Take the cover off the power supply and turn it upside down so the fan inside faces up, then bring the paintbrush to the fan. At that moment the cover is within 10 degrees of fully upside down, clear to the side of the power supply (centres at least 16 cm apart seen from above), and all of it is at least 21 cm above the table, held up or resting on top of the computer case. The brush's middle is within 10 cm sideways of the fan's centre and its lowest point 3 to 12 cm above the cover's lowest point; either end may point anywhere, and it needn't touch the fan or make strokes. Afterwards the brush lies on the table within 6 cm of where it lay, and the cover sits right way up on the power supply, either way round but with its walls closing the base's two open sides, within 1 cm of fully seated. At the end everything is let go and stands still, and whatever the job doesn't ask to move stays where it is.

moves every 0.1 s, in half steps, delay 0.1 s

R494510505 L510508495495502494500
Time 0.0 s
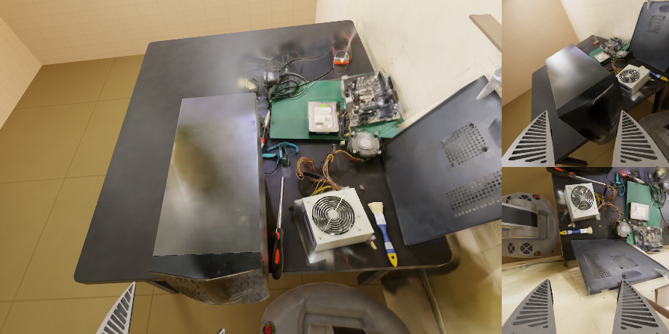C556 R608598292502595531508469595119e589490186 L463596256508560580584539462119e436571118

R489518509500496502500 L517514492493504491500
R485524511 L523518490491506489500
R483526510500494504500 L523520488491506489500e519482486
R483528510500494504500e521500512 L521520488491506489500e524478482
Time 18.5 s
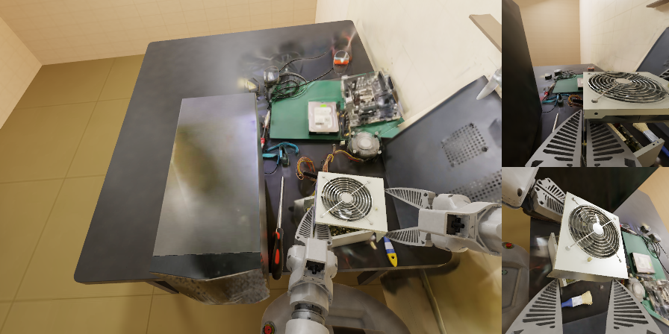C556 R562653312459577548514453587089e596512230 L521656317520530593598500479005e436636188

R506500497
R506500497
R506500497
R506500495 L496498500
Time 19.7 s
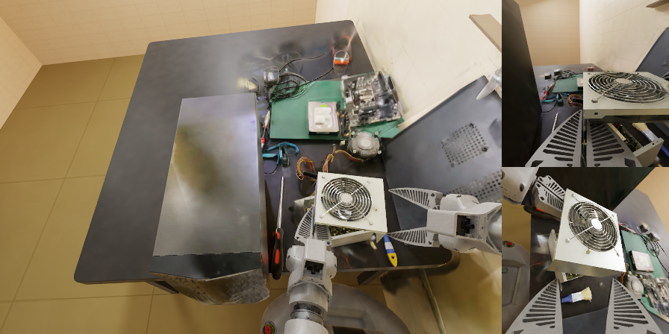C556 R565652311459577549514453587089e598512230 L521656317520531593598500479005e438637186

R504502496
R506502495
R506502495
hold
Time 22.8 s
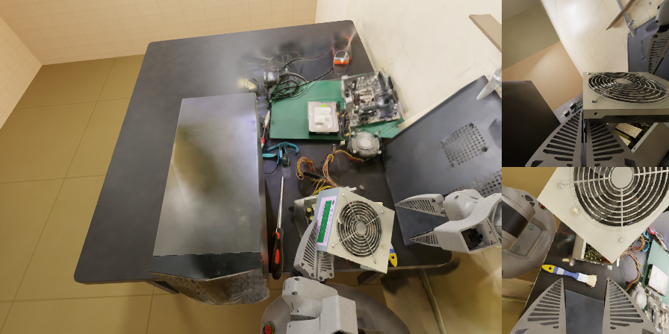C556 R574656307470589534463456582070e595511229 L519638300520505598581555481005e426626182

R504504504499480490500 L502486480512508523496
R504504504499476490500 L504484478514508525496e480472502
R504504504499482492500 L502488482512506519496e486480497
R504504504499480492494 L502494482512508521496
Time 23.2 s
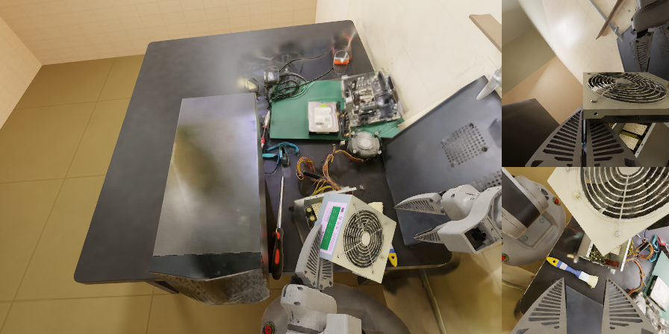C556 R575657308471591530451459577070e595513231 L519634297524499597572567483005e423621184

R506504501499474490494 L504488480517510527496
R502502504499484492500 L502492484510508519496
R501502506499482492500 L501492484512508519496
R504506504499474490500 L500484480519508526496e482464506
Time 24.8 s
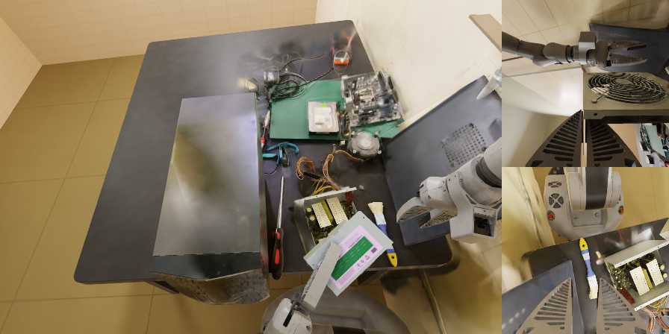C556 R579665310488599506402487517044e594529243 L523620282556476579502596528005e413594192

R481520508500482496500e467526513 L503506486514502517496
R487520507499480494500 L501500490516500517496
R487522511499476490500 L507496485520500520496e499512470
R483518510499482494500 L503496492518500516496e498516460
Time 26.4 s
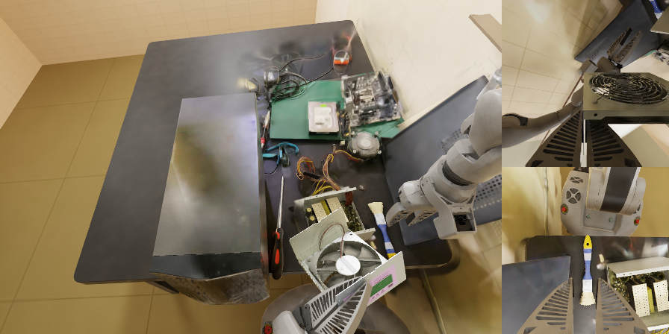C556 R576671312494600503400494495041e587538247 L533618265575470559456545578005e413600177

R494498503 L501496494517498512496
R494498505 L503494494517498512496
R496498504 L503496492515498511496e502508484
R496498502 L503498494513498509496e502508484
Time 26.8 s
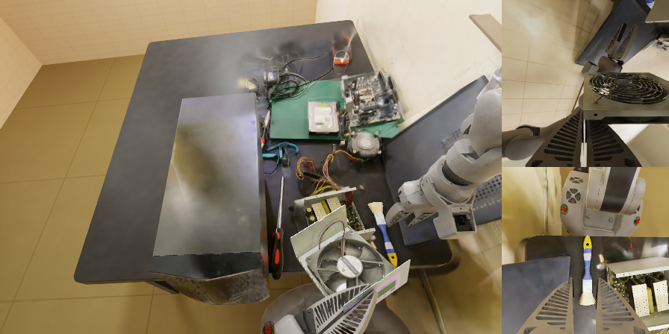C556 R576671312494600503400494495041e587538247 L534617263577470556453530583005e413601176

R496498502 L502502496511498509496
R496498504 L502500496511498509496
R496498504 L502500496511498507496
R496498504 L502498496509500505496
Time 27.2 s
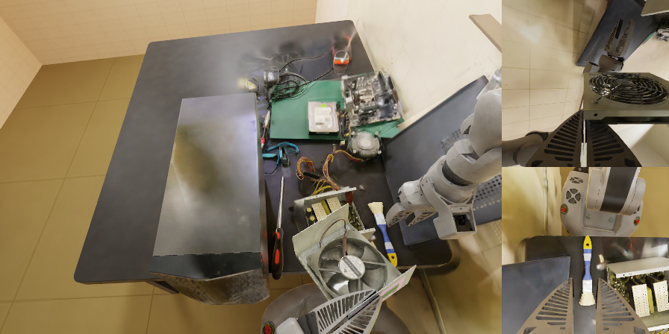C556 R576671312494600502400494495041e587538247 L536617261579471554451521584005e413601175

R496498504 L500496498509500505496
R496498504 L500496498509498505496
R496498504 L500498498509498505496
R496498504 L500498498506498503496
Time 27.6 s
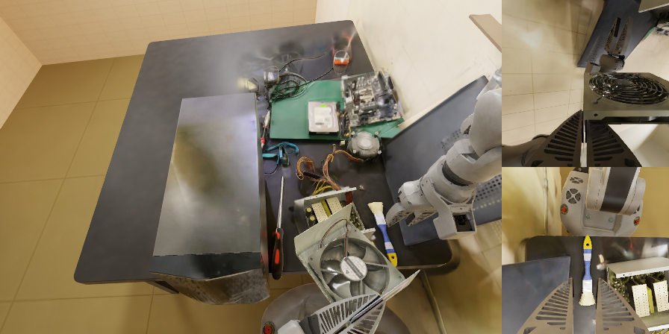C556 R576671312494600503400494495041e587538247 L537617260580471552450514585004e413601174

R496498502 L498498500506500503496
L498496500506500503496
L500496498506500503496
L500496498506498503496
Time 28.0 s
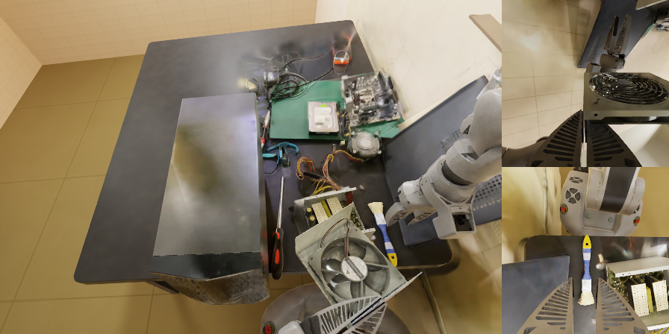C556 R575671312494600503400494495041e587538247 L537617259581471551450509586004e413602174

L500498498506498503496
L500498498506498503496
L500496500506500503496
L498496500506500503496
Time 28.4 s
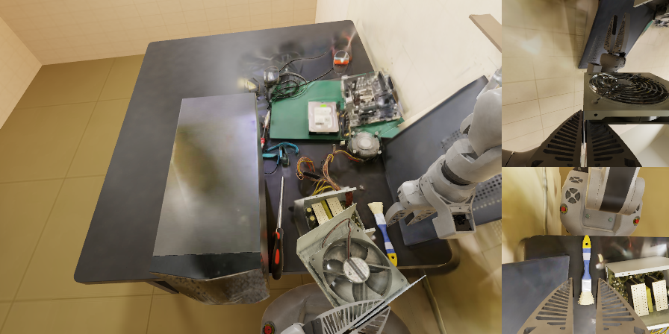C556 R575671312494600503400494495041e587538247 L538617259582471550449504586004e414602173

L500498498506500503496
L500498498506498503496
L496498502
L496498504
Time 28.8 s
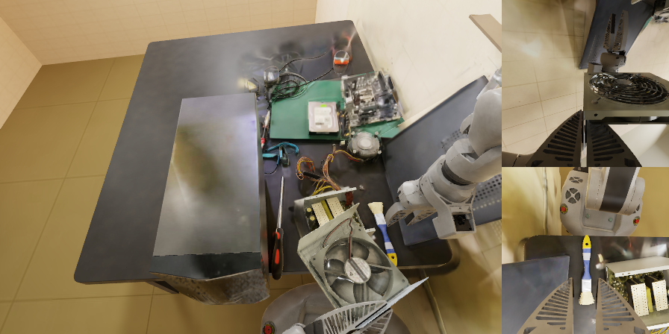C556 R575671312494600503400494495041e587538247 L538617258582472549449500586004e414602173

L496498502
L496498502
L496498502
L498498502
L498498502
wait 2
R498512500
R496524498
R497534494
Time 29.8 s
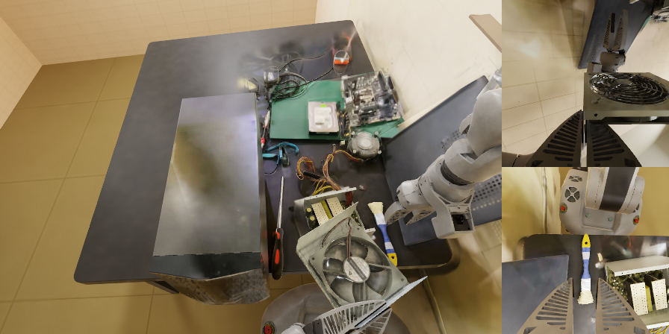C556 R575672313493600503400494495041e587539248 L538617258582472549448500586004e414602173

R497534494
R497532494
R499528494
R500526496
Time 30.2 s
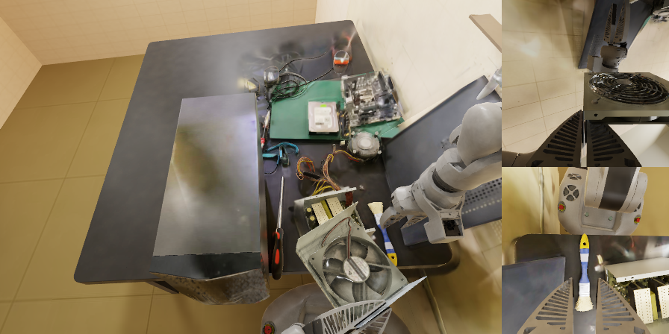C556 R573678312493600503400494495041e586542249 L538617258582471549448499586004e414602173

R500526496
R502524496
R502520498
R502518498
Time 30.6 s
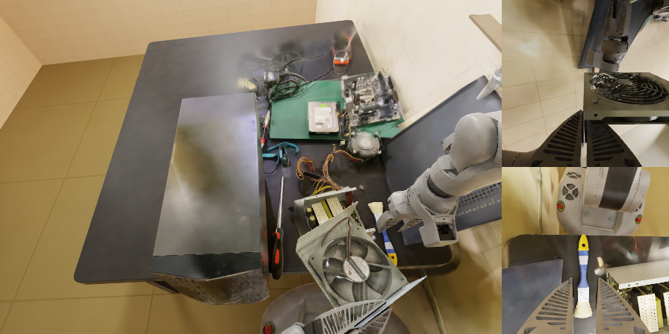C556 R573682312493600503400493495041e586544249 L538617258582471549448499586004e414602173

R502518496
R502516498
R502510500
R504510500
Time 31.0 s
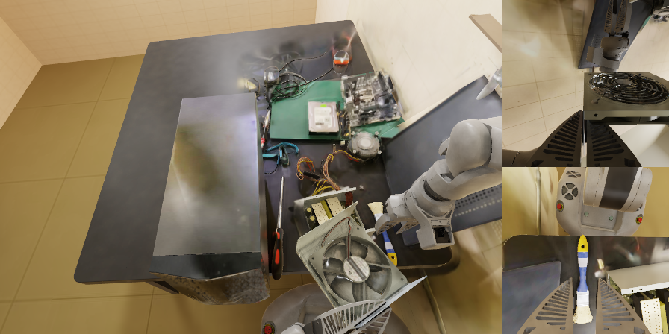C556 R573685311493600503400494495041e586545250 L538617258582471549448499586004e414602173

R504510500
R502512500
R502512500
R504510500
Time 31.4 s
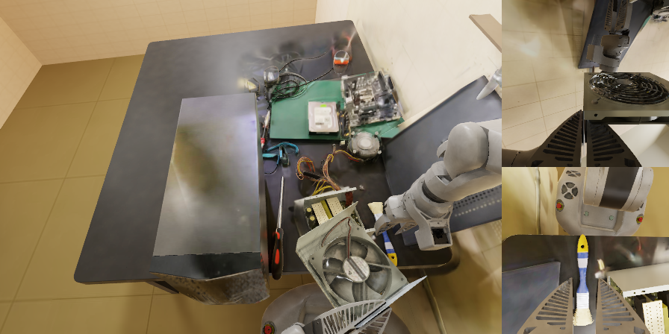C556 R572686311493600503400494495041e586546250 L538617258582471549448499586004e414602173

R504508502
R504508502
R504508502
R504506502
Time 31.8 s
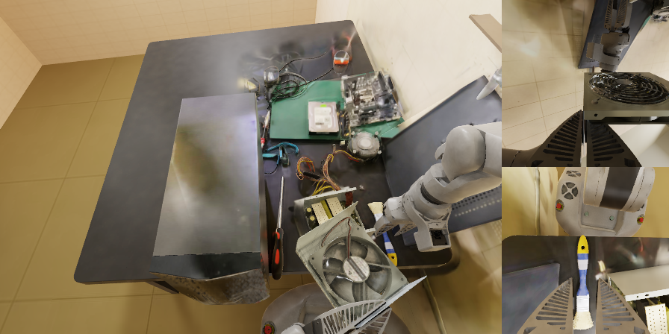C556 R572687311493600503400494495041e586547250 L538617258582471549448499586004e414602173

R504506502
R504506502
R502508502
R502508502
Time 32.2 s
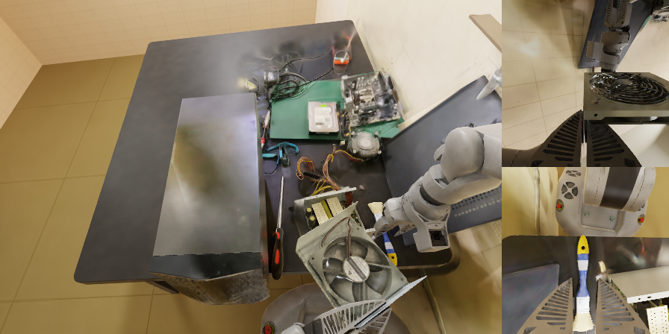C556 R572688311493600503400494495041e586548251 L538617258582471549448499586004e414602173

R504506502
R504506502
R504506502
R504506502
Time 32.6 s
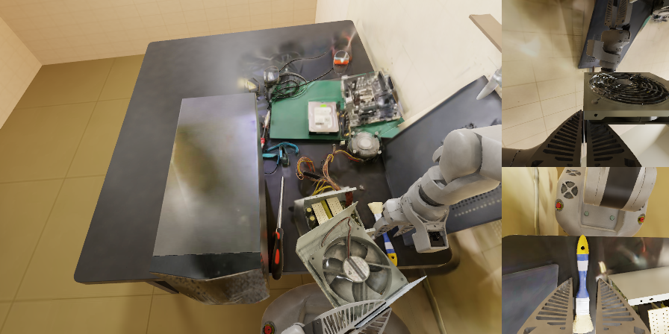C556 R572689311493600503400494495041e586548251 L538617258582471549448499586004e414602173

R504504502
R504504502
R504502502
R504502502
R504502502
R504502502
R504502502
R504502502
hold
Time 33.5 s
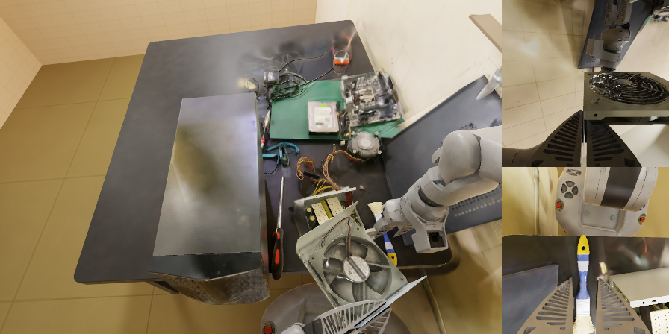C556 R573690311494600503400494495041e586549251 L538617258582471549448499586004e414602173

hold
R500502502500502500495
R500504502500500500495
R502504498500500500490
R502504498498500500490
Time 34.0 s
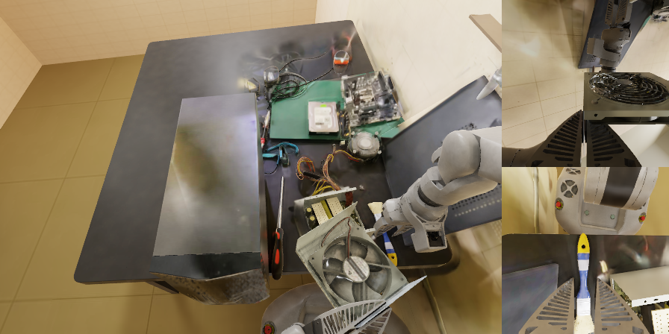C556 R573690312494600503400494495033e586550251 L538617258582471549448499586004e414602173

R500502498498500500490
R499502494498500500490
R501500492500500500490
R501500494500500500492
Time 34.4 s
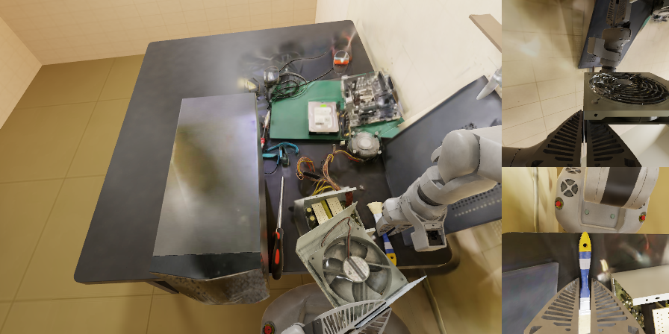C556 R573691312494600503400494496014e587550251 L538617258582471549448499586004e414602173

R498500496498500500494
R496500496498500500495
R499500494498500500495
R499500494498500500505
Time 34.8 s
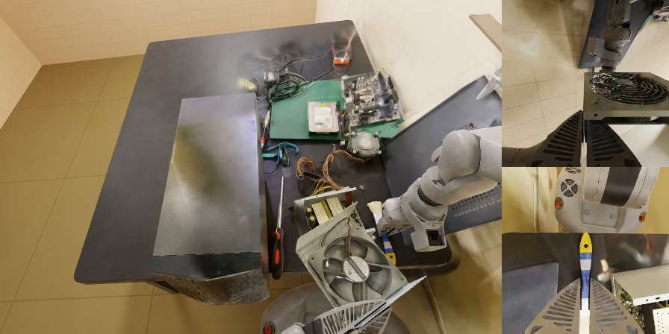C556 R573691312494600503400494495013e587550251 L538617258582471549448499586004e414602173

R499500494
R499500494
R501500494
R501500494
R501500494
R501500494
R499500494
R499500494
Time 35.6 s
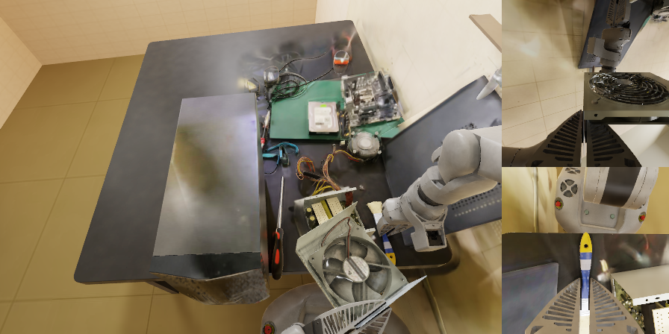C556 R573691312493600503400494496013e587550251 L538617258582471549448499586004e414602173

hold
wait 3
R498454496
R495410494
R490386499501512506500
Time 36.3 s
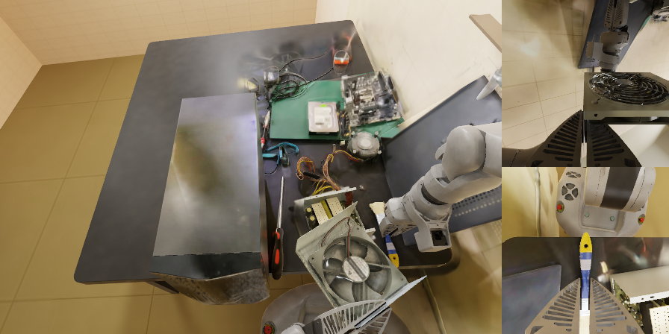C556 R573683311494600502400494496013e587545250 L538617258582471549448499586004e414602173

R490384497497524510500
R492382497495530513500
R496382498497532514500
R496386496497532514500
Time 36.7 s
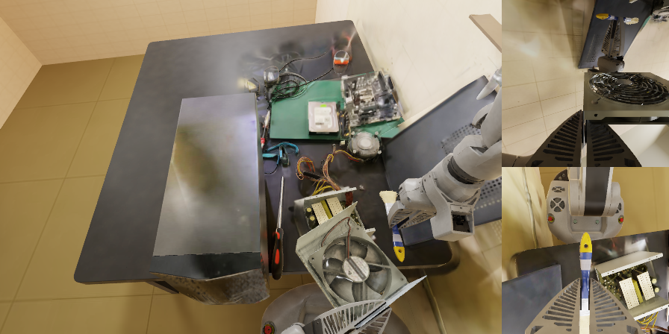C556 R570660309485599501403485516013e589532244 L538617258582471549448499586004e414602173

R495390492495534514500
R491392489494532517500e543444464
R489396485494532519500e551444461
R478396484494532521500
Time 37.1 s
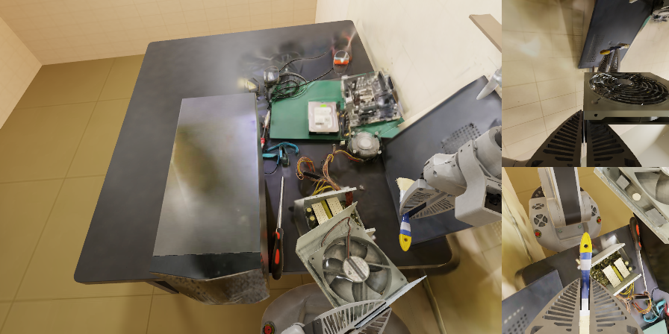C556 R569641307475597501410477537013e594521238 L538617258582471549448499586004e414602173

R474402478494530519500
R463416469492530519500
R448424463490530519500e522446440
R444436457490528519500e527450441
